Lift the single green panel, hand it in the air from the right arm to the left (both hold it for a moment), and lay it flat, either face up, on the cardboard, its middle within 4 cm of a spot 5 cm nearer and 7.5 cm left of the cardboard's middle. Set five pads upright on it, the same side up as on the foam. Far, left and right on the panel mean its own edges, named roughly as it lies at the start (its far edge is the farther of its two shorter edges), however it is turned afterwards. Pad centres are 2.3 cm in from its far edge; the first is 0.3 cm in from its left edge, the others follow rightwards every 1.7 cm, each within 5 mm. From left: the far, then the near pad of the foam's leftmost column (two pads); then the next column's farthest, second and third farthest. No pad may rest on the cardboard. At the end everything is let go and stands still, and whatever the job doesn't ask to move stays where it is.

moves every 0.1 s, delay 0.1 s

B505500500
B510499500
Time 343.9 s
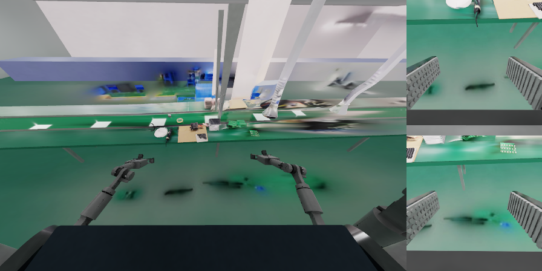C542 R603684394500565576600500500082e606633258 L387690389502569572600498499082e384633255 E500543

R502501499 B515499500
R502501499 B518498500
R501501499 B518498500
B518498500
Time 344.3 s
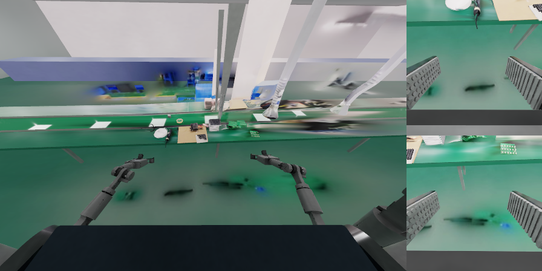C543 R613685394499565576600500501082e616634258 L397691387501569572600498500082e394634253 E500543

B518498500
B518498500
B518498500
B518498500
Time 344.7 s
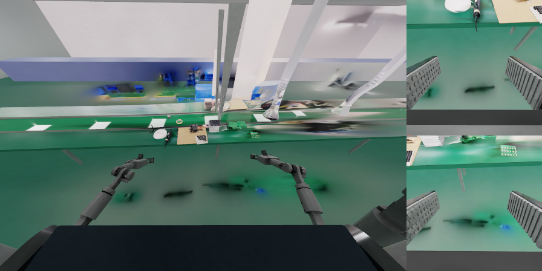C543 R608684393500565576600500500082e611633257 L392690387501569572600498499082e389633254 E500543

B518498500
B518498500
B518498500
B518498500
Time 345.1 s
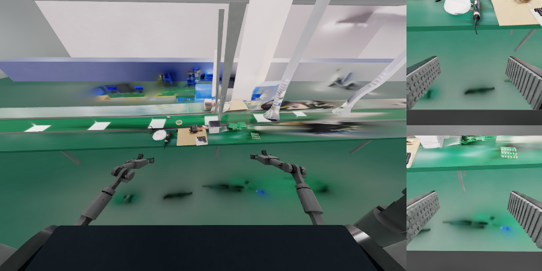C543 R606685392500565576600500500082e609634256 L390691387502569572600498499082e387634254 E500543

B518498500
B519498500
B519498500
B519498499
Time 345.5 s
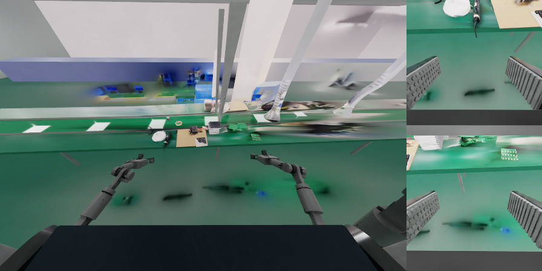C543 R609687389500565576600500500082e612636253 L393694383501569572600498500082e390636249 E500543

B518498500
B518498500
B518498500
B518498500
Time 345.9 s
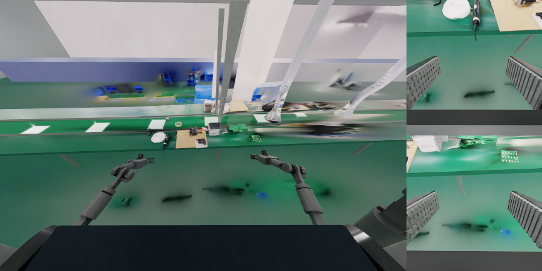C543 R614682396500565576600500500082e617631260 L398688389501569572600498500082e395630255 E500543

B518498500
B518498500
B518498500
B518498500
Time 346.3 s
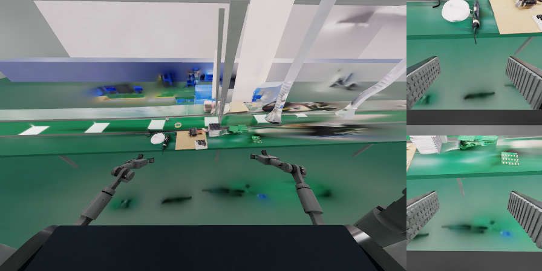C543 R609683393500565576600500501082e613632257 L393690386501569572600498500082e391632252 E500543

B518498500
B518498500
B518498500
B518498500
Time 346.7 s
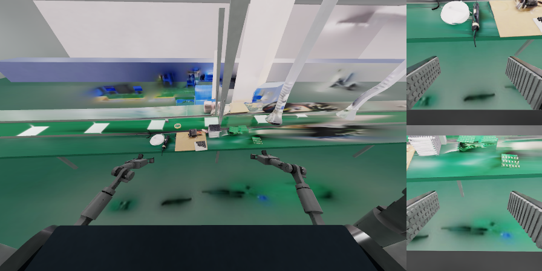C543 R608685392500565576600500500082e611633256 L392691386501569572600498500082e389633252 E500543

B518498500
B518498500
B518498500
B519498500
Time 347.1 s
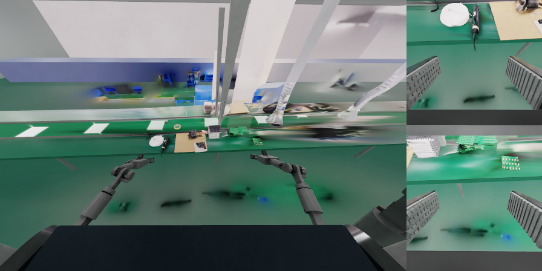C543 R607684395499565576600500501082e611632259 L391690388501569572600498500082e389632254 E500543

B519498500
B519498500
B518498500
B518498500
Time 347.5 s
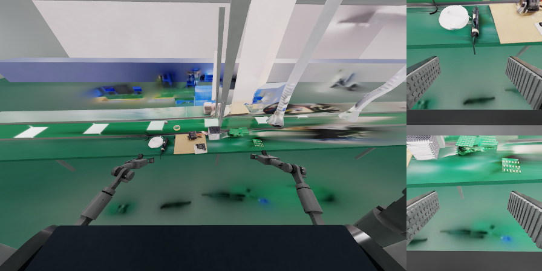C543 R608685391500565576600500500082e611633254 L392691384501569572600498500082e389633251 E500543

B518498500
B518498500
B518498500
B518498500
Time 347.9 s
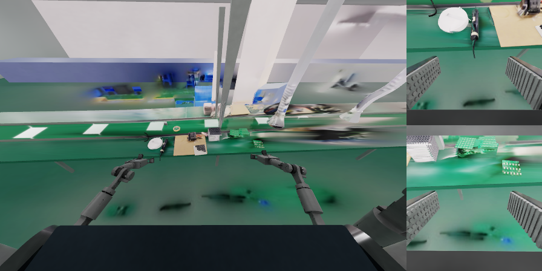C543 R611683393498565576600500502082e616632257 L395690383500569572600498502082e394632249 E500543

B518498500
B518498500
B518498500
B518498500
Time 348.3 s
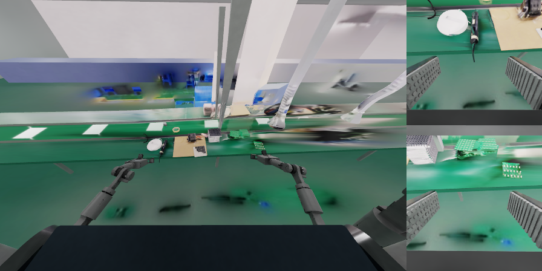C544 R605686391500565576600500500082e608634254 L389692385501569572600498499082e386634251 E500543

B518498500
B518498500
B518498500
B518498500
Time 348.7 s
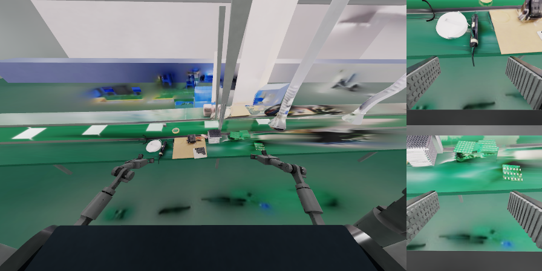C543 R607682392500565576600500500082e610631256 L391689386501569572600498499082e388631252 E500543

B519498500
B519498500
B519498500
B518498500
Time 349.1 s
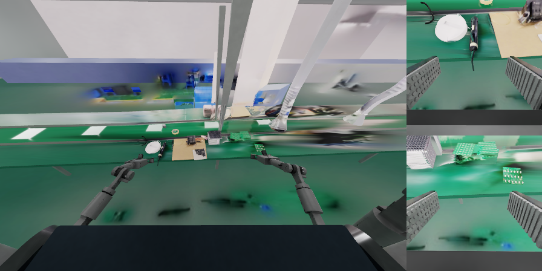C543 R607680391500565576600500500082e609629255 L391686386502569572600498499082e387629252 E500543

B518498500
B518498500
B518498500
B518498500
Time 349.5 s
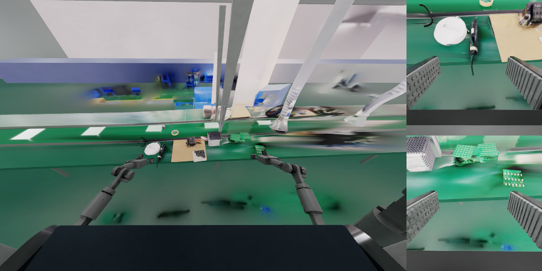C543 R608683393499565576600500501082e613632257 L392689385500569572600498501082e391632251 E500543

B518498500
B518498500
B518498500
B518498500
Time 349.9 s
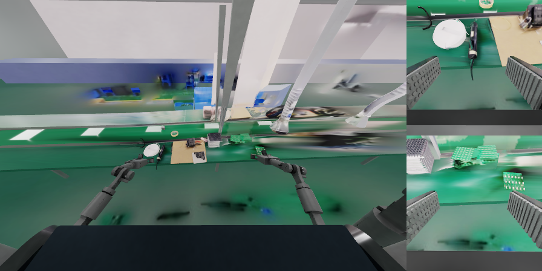C543 R606686392499565576600500501082e610635256 L390692384501569572600498501082e388635250 E500543

B518498500
B518498500
B518498500
B518498500
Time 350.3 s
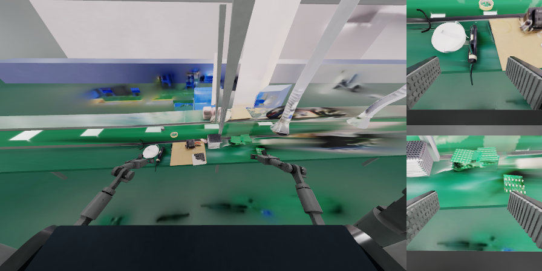C542 R609683396499565576600500501082e613632260 L393689389501569572600498500082e391631255 E500543

B518498500
B518498500
B518498500
B518498500
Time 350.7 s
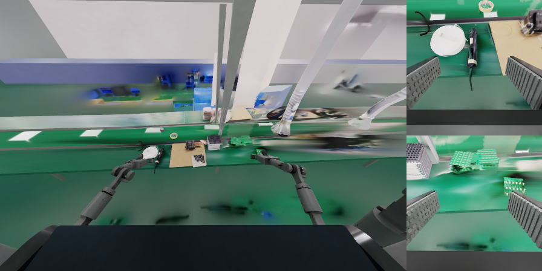C543 R607682391500565576600500500082e610631255 L391689386502569572600498499082e388631252 E500543

B519498500
B519498500
B519498500
B518498500
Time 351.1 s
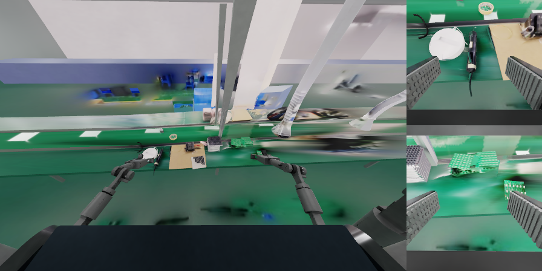C543 R611689391500565576600500500082e614637255 L395695385501569572600498500082e392637252 E500543

B518498500
B518498500
B518498500
B518498500
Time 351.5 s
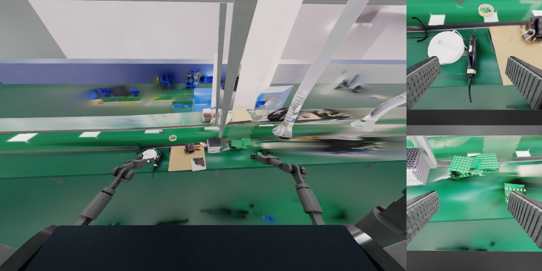C543 R608686392500565576600500500082e611635256 L392693387502569572600498499082e389635253 E500543

B518498500
B518498500
B518498500
B518498500
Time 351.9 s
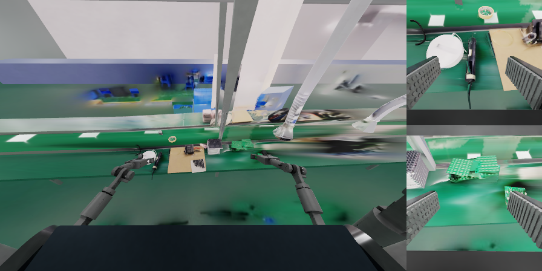C543 R608682394499565576600500501082e612631258 L392689386501569572600498501082e390631252 E500543

B518498500
B518498500
B518498500
B518498500
